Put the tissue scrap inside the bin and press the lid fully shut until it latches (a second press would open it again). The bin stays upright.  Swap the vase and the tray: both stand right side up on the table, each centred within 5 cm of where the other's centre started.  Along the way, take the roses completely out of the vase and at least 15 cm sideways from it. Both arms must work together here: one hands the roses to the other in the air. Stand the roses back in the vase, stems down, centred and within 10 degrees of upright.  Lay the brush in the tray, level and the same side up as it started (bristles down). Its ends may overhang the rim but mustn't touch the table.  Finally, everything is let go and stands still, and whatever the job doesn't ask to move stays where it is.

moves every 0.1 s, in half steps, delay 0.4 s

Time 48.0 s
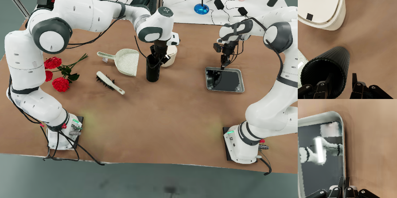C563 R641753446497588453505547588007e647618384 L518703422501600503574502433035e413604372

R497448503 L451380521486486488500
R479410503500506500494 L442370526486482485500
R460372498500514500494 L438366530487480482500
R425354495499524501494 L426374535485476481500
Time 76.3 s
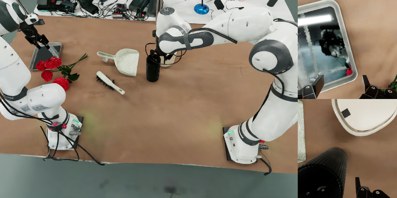C563 R523714426500600499600500497042e608602356 L324725461519597487596478481070e359600376

R499496501500500500460 L578466458498504513500
R499496501500500500460 L587466456497506514500
R499496501500500500477 L571470459500502511500
R499496501500500500493 L575468458500502511500
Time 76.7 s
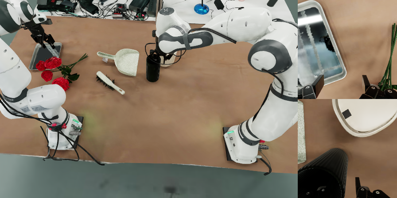C563 R522714427500600499600500497040e608602356 L335721459513598484596483476070e364596372

R499496501500500500493 L576466455498504513500
R499496501500500500493 L584464453497506514500
R499496501 L567470458497504511500
R499496501 L573468455497504511500
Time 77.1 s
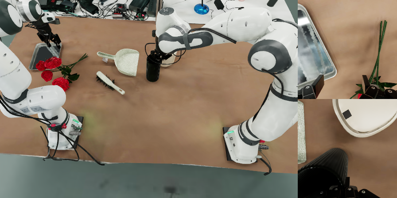C563 R522714427500600500600500497007e608602356 L346718457507598482595488472070e369593368

R499496501 L574466451495504513500
R499496501 L577464448494504514500
R500468500 L580462448494504514500
R503440500 L576464449495504513500
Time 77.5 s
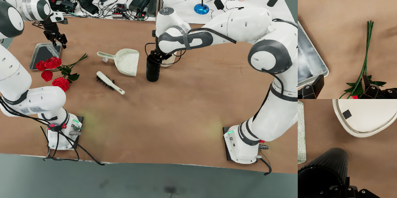C563 R522714427500600500600500497007e608602356 L357715456501598482594493466070e373591364

R528424498500504500493 L549472453495500510500
R553414495500508500493 L523480457497498506500
R576412488500512500493 L503486462498496504500
R599426480499516501493 L494488464498494504500
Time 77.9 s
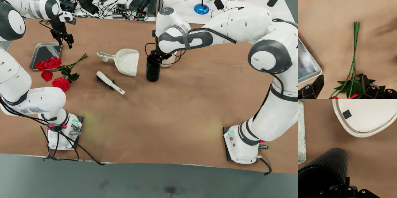C563 R522713427500600499600500497007e608602356 L369711454495598480592497462070e376590361

R613444472500518503493 L493488466497494503500
R620462463498520504493 L493488466497494503500
R597472460497516506493 L496488466497494503500
R594474460498516507493 L494488467497494503500
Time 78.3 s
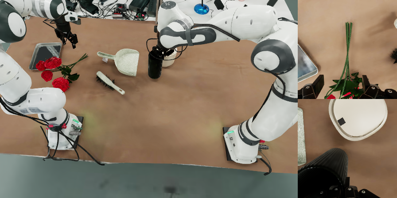C563 R528705430502600501600498493007e611599354 L372710453493598480592499460070e377589359

R592474461500516508493 L494488467497494503500
R599472463500518508493 L494488467497494503500
R585472465500516508493 L494488467497494503500
R589470464501516510493 L494488467497494503500
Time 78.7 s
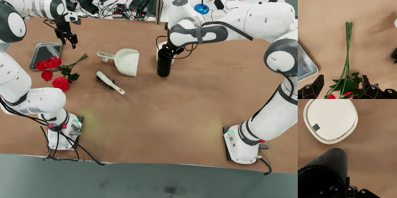C563 R542704429504600500599496485007e618594348 L372710453493598480592499460070e377589359

R591470463501518510493 L496488472
R599470463501518510493 L498490477
R582472465501516510493 L501494486
R585472465501516510493 L503498494
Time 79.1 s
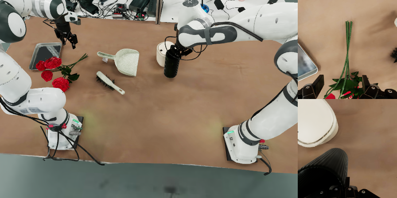C563 R556703427505600500597495477007e623590343 L372710451492597478592499462070e378589358

R588472465501516510493 L504502499
R596474466501518510493 L506504503
R581474467501514510493 L504504504
R584474467502514511493 L504504504
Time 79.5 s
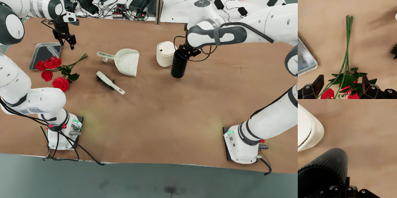C563 R566703426505600499595495471007e628588338 L371708448492597478593499463070e378588356

R585474465502514511493 L504504504
R592474464502514511493 L505504506
R576474468502512511493 L505504506
R579474468502512511493 L505504506
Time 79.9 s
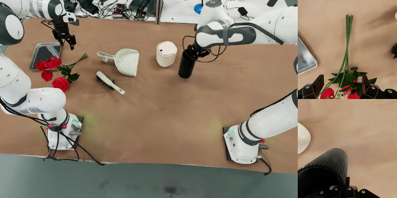C563 R580703425505600498592495462007e632586332 L371708448492597478593499463070e378588355

R581474467505512512493 L505504506
R589476467505514512493 L504504504
R574476468505510512493 L504504504
R578476466504510510493 L503504506
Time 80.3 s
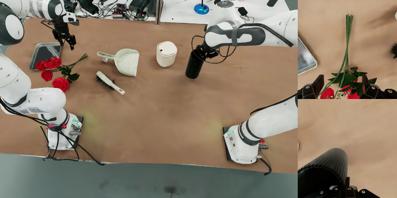C563 R591702424505600498590494456007e636585328 L371708448492597478593499463070e378588355

R581476467504510510493 L501504504
R589476467504510510493 L501504504
R573476471505506509493 L501504504
R578476469505506509493 L501504504
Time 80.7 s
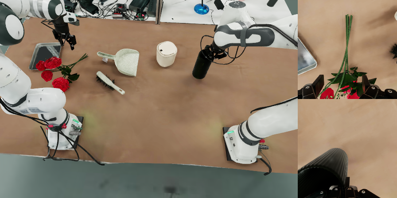C563 R604702422504600498586495449007e639584323 L372708448492597478593499463070e378588355

R579476468505504509493 L503504506
R591478468505504506493 L503504506
R578478469505502506493 L501504504
R581478469507502505493 L501504504
